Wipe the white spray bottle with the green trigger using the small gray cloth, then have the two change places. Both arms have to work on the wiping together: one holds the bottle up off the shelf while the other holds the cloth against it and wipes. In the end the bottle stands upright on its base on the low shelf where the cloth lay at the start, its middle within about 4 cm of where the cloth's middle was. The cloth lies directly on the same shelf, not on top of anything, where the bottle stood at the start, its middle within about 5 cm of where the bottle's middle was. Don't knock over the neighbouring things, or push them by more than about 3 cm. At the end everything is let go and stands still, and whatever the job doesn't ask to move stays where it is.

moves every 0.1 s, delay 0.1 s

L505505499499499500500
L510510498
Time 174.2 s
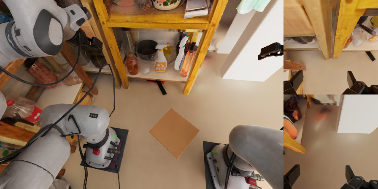C558 R620599347508588546598500483088e577552203 L429598381510588546598500479088e417552231

L522522496496498500500
L533531494495496500500
L546543492493495500500
L555551492492493500500
L559557491491493500500
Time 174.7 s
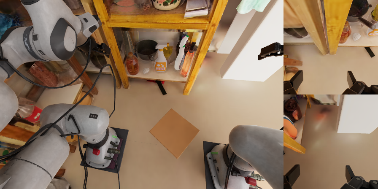C558 R620599347508588546598500483088e577552203 L437608379507591540598500482088e417550233

L561559491490492499500
L562560491490492499487
L562560491490492499487
L563561491489492500490
L564562491489492500500
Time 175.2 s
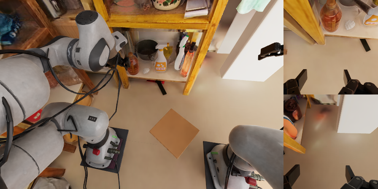C558 R620599347508588546598500483088e577552203 L458630374503596529600500490075e419541244

L565562491488492499500
L567561492488493499500
L569560493488493498500
L571561493488492498500
L566558498491492498500
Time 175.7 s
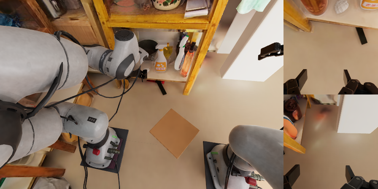C558 R620599347508588546598500483088e577552203 L478652368499598518600501498075e428528268

L560555504494492499500
L547544514500493499500
L538534521505494499500
L528523527509495498500
L521516530512496498500
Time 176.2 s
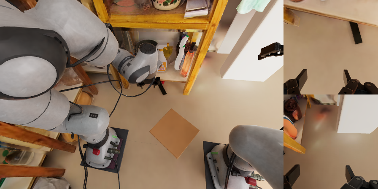C558 R620599347508588546598500483088e577552203 L494670370496599517600503504075e439525297

L514509532515496498500
L510505534517497498500
L508502536519497498500
L506500538521497498500
L503500546525497500500
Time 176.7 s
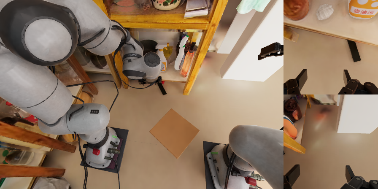C558 R620599347508588546598500483088e577552203 L496674381495593537600503506075e439527312

L501500552528496501500
L503500556531497500500
L505501557532497500500
L506502553530498499500
L506503548527498499500
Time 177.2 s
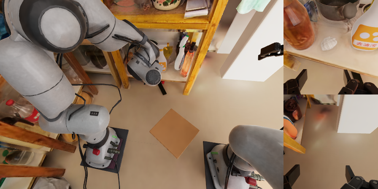C558 R620599347508588546598500483088e577552203 L492674399490573568599504510075e439531323

L506503537521498498500
L506502529516499498500
L506501519510499498500
L506498513506500498500
L506496509504500498500
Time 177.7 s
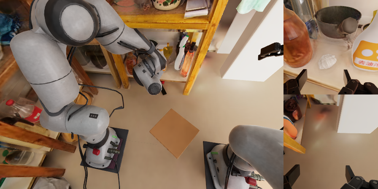C558 R620599347508588546598500483088e577552203 L492676409489557582599503512075e443536334

L506495507503500498500
L505495506503500498500
L505495505503500498500
L504496504
L502498502
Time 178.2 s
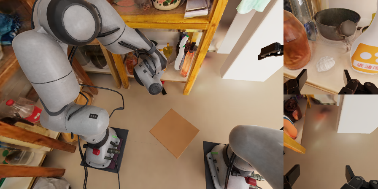C558 R620599347508588546598500483088e577552203 L493675411489555583599501512075e443537335

hold
hold
hold
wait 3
L496507507499503500500
L492513514498505500500
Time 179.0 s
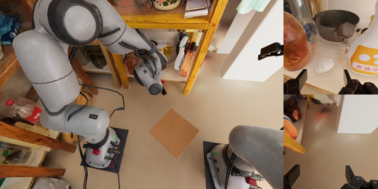C558 R620599347508588546598500483088e577552203 L494675411490554584599500511075e443537335

L488524522497507500500
L487533528495507499500
L490537530495504499500
L494538530495502499500e483531543
L500533525495501499500e483530539
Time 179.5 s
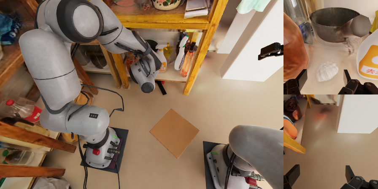C558 R620599347508588546598500483088e577552203 L489681420496554584600501504075e441541342

L503528521496501499500
L505518514
L506510508
L506503503
L505500501
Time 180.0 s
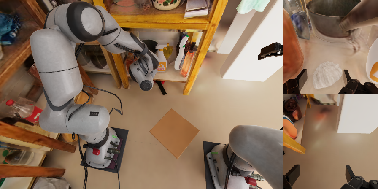C558 R620599347508588546598500483088e577552203 L489690426497556583600499504075e438549351

L503498501
L502498501
hold
hold
hold
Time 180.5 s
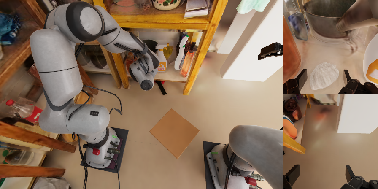C558 R620599347508588546598500483088e577552203 L490689427498556583600500503075e437549351

hold
L501501499
hold
hold
hold
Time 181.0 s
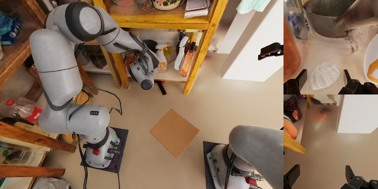C558 R620599347508588546598500483088e577552203 L490690427498557582600500503075e437549352

hold
hold
L500500499500499500460
L500500499500499500460
L500500499500499500460
L500500499500499500460
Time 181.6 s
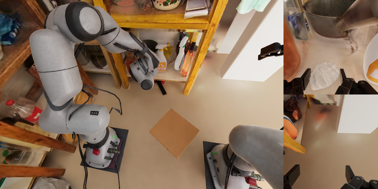C558 R620599347508588546598500483088e577552203 L490690427498557582600500503057e437549352

L500500499500499500460
L499500499500500500460
L499500499500500500460
L499500500500500500460
L499500500500500500460
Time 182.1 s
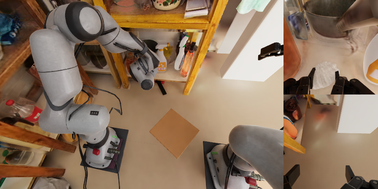C558 R620599347508588546598500483088e577552203 L490690427497557582600500503041e437549352

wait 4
L500496494
L500492489
L501484476498502501490
L501476464497503502490
L502470450492507504490e492462457
L502465443489511505490e491455445
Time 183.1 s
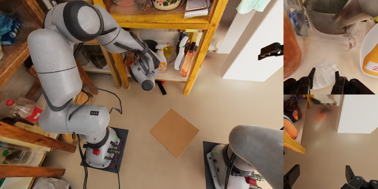C558 R620599347508588546598500483088e577552203 L491689421498560580600501503041e437547349

R495500501500501500500 L500467440483516507490
R490500503501503500500 L496472440480518509490
R475500506502507499500 L494476441478520510490
R461500510503511498500 L496479441477521511490
R448500513505514498460 L497482445479520510490
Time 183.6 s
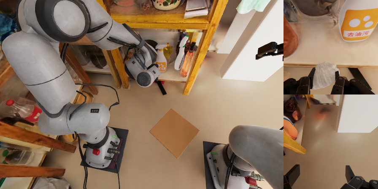C558 R617599348509589546598500479088e576552203 L495682399506579561598506482041e435535334

R442500514506516497460 L498484449480520509490
R445500512507516498460 L497487456483517508490
R450500510507515498470 L495489461485516507490
R457499509506514498479 L494490467487514506490
R462499509506513499489 L493491469489513505490
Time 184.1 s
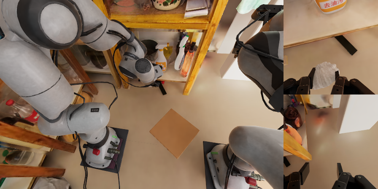C558 R596599353521586546593498462053e571554203 L498679381508593536591508459041e435530322

R463497509506512499500 L493491472491513504490
R464495511505511499500 L493491473492513504490
R464495512505510499500 L492491476493513504490
R464496513505510499500 L491491478494513504490
R464499516505511499500 L490490479495515504490e511493451
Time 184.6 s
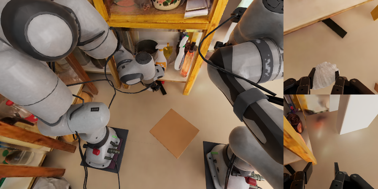C558 R582600356529583548587499450047e566555204 L498678371508598519585503447041e438527313

R463501519505511498500 L490489479495516503490
R459507526507510496500 L487487483497519502490
R454512533509509495500 L483484489499522500490
R457520538512506494500 L479483500502523496490
R462525541513503493500 L476483508505523494490
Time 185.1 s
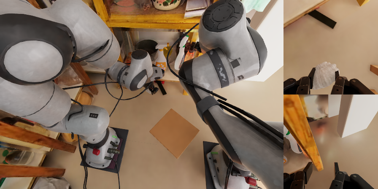C558 R567602362539576552581499441047e558555208 L497675365512599510573498432041e440525301

R468529542514500492500 L474483512507522492490
R472531542515499491500 L475483514508522490490
R473532543515497490500 L476483515509522489490
R474532544516497489500 L476483515509523489490
R474534549518496488500 L476481516509524488490
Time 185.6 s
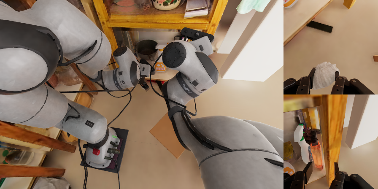C558 R554615376545561565582501443047e542558217 L489670371527596512553495415041e434524297

R474534553520496486500 L476480516509526486490
R479530562520496485500 L479479516508525485490
R484527569521497484500 L482478517508524485490
R492518571518498485500 L488481514507519487490
R498512571516498487500 L491484511506515490490
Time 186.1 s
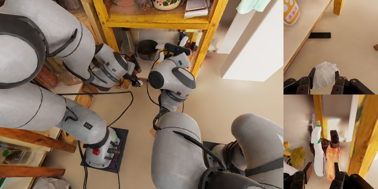C558 R544630394546541579586502449047e523574231 L479665377545589510526498403041e427523295

R500505559512499490500 L496489506504510493490
R500501547509499493500 L499492503502506496490
R497499530506499496500 L500494501501503497490
R495498517504499497500 L500495501
R495498510503499498500 L499496500
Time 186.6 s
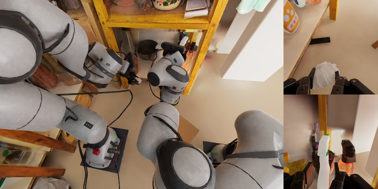C558 R545633411549529582586499449047e512590246 L478663379551586508517500401041e425523295

R496499506503499499500 L499496501
R497500506 L499496501
R498500506 L499497501
R498500505 L499498500
R499500505
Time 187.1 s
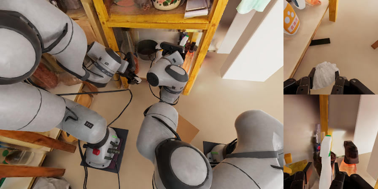C558 R544632412549527583586500449047e512591247 L478662379553585508516500401040e425523295

R500499504
R501499503
hold
hold
hold
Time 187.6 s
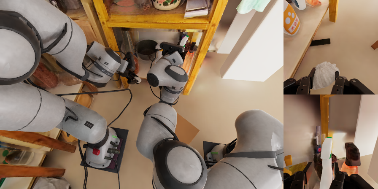C558 R544632413549525584586500450047e511594247 L478662380553585508516500401040e425523295

hold
hold
hold
hold
hold
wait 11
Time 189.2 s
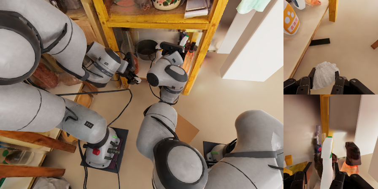C558 R544632413549526584586500450047e511593247 L478662379553585508516500401040e425523295

hold
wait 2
R504500508500501500500
R508500516500502500500
R515500528500503500500
R520499540500503500500
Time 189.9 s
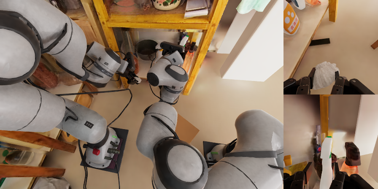C558 R545632414549526583586500449047e511593249 L478662379553585508516500401040e425523295

R523499546
R523499548
R519500542
R514502534
R505504523
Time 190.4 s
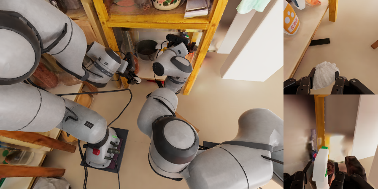C558 R555630427552525582584500447047e509593263 L478662379553585508516500401040e425523295

R499505514
R495506508
R495506506
R496506505
R498505505
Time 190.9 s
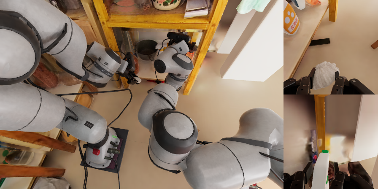C558 R556631430551525582585500447047e510593267 L478662379553585508516500401040e425523295

R500503505
R501501504
R501500503
hold
hold
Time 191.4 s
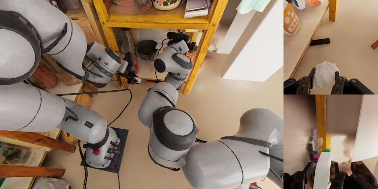C558 R556632431551526582585500447047e510593269 L478662379553585508516500401040e425523295

hold
hold
hold
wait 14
R501500499500501500460
R501500499500501500460
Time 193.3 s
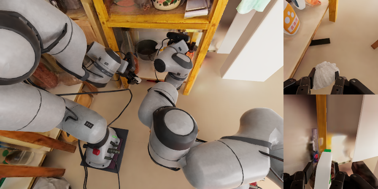C558 R555632431551526582585500447045e510593269 L478662379553585508516500401040e425523295

R501500499500501500460
R501500499500501500466
R501500499500501500475
R501500499500501499478
R501500499500501499478
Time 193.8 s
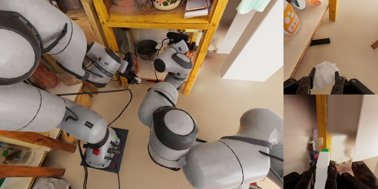C558 R555632431551526582585500447022e510593269 L478662379553585508516500401040e425523295

R501500499500501499479
hold
hold
hold
hold
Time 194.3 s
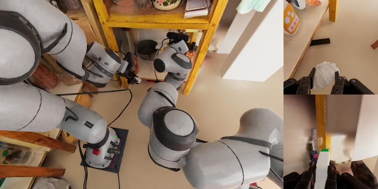C558 R556632431551526582585500447022e510593268 L478662379553585508516500401040e425523295

R500497500
R500494499
R496489492
R492485486
R483483471
R477482459
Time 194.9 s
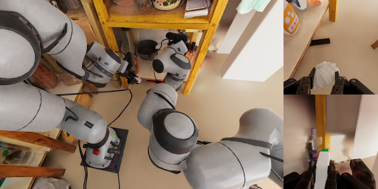C558 R554632429552526581584499446022e510593265 L478662379553585508516500401040e425523295

R471480447
R468480439
R466479436502497503490
R466479437503495505490
R464477442504489510490 L502499500
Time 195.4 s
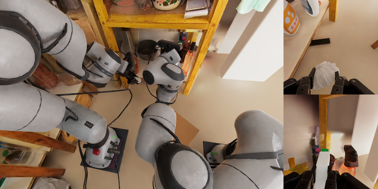C558 R541628409551526582585498447022e513591243 L478662379553585508516500401040e425523295

R463477446505484514490 L503499500
R461477451505479519490 L509496499
R459477454506474522490 L515494498501500499490
R460478456505473523490 L517493497
R461479457505473523490 L517493498
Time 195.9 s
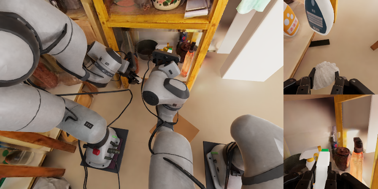C558 R523622389527526593594515468022e524587220 L480661379553585508515500401040e425523294

R470481466504478519490 L512495499
R477483474503483516490 L508497500
R488485486503490511490 L504498501
R495486495502494508490 L503499501
R498486501503497506490 L503499501
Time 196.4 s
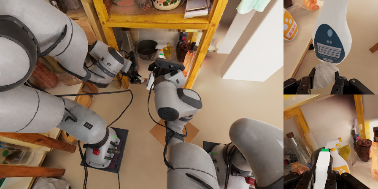C558 R513620377501526596595531491022e533578212 L483660378553584508515500401040e424523293

R499485502503498505490 L503500501
R499484503503498505490 L502500501
R499484503503498505490
R499487503502498504490
R500492503
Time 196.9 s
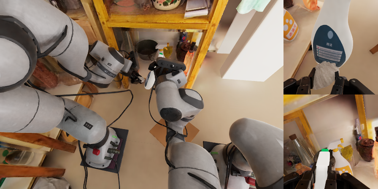C558 R513618376498525597594535493022e533577212 L483659378553584509516500401040e425523293

R500497502
R500499502
hold
hold
hold
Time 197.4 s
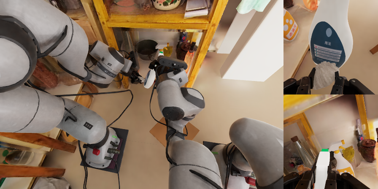C558 R513616377497525597593536494022e533576213 L484659378553584509516500401040e425523293

hold
hold
hold
hold
hold
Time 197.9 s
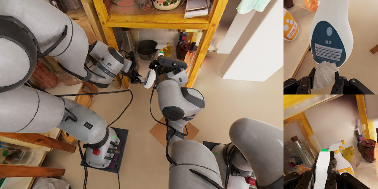C558 R513616377497525597593536494022e533576213 L483659378553584509516501401040e425523293

L503503500
L506505500
L512504500
L516503500
L521490500
L523477499
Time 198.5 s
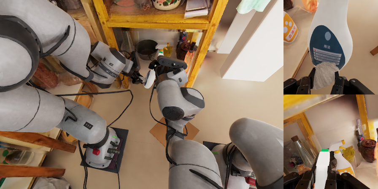C558 R513616377497525597593536494022e533576213 L486659378554584509515501401039e425523293

L524465498
L524457496
R497500498 L517470494
R497500498 L509486492
R497500498 L498511491497500499490
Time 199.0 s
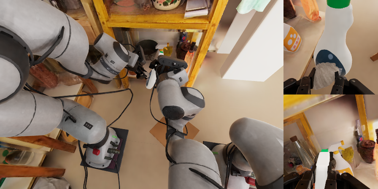C558 R513616378498525597593535493022e533576214 L493650380553584511516503401039e424524288

R497500498 L492530491496501500490
R497500498 L488540492496501500490
R497500498 L486545494497501500490
R498500499 L495526496
L504504496
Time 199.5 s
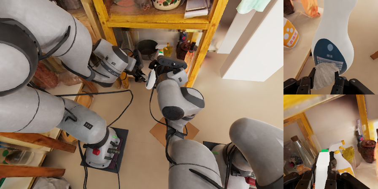C558 R513616377497525597593535494022e533576213 L489658379554583510516501401039e426523292

L515480497
L521464497
L523460496
L522460493
L513484490
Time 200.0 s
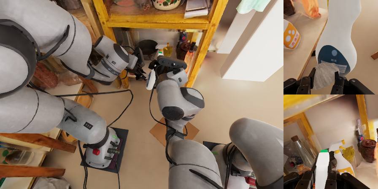C558 R513616377497525597593535494023e533576213 L491653380553584511516503401039e426523291

L504506489497501499490
L501514488496501500490
L498523489496501500490
L496527491497501500490
R500498500 L495529492
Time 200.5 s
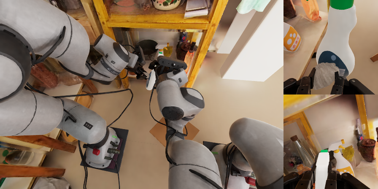C558 R513617377497525597593536493023e533576213 L492652380554584511517502401039e425523289

R500498500 L495527493
R500498500 L497522493
R500498500 L499518495
R500498500 L501515496
R500498500 L502514496
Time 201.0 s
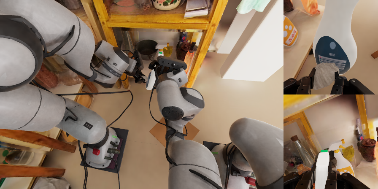C558 R513617377497525597593536493023e533576213 L489659379554584510516501401039e427523295

R501498500 L502514497
R501498501 L502514497
R501498501 L503512497
R501498501 L504510497
R501498501 L505507497
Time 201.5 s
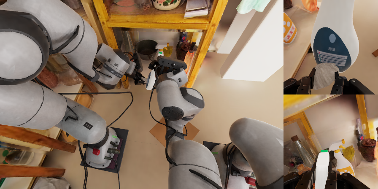C558 R512617377497525597593536494023e533576213 L488663379554584510517501401039e429524297

L506505497
L506504497
L500500500500500500490
L500500500
hold
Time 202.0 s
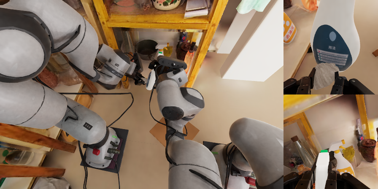C558 R512616377497525597593536494023e533576213 L488664379554584510516501401039e429524298

hold
hold
hold
hold
hold
hold
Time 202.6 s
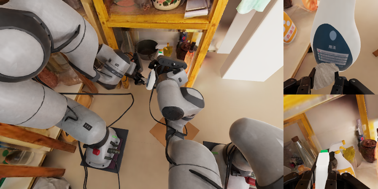C558 R512616377497524597593536494023e533576213 L488663379554584510517501401039e429524298

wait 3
R500502501 L491497500
R498502503500500498490 L483494500
R489505513501498494490 L462489499499502502490
R480509523501496490490 L442484497499504504490
R468514538502494485490 L427480493498504505490
R459519549502492480490 L421478489497504506490
